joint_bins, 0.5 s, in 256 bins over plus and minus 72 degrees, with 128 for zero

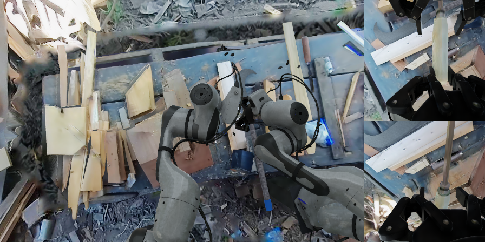R joints -7 -5 36 -134 30 146 -54, 488 -81 250, 17 37 -91, -86 50 4, 68. L joints -30 17 -2 -98 -15 117 -88, 526 -3 259, -10 -21 -97, -88 47 -1, 29. Camera 450 156 1424, 6 -1 -100, -26 -97 0

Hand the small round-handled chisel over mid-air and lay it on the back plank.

128 128 128 128 128 128 128 196 128 128 128 128 128 128 128 0
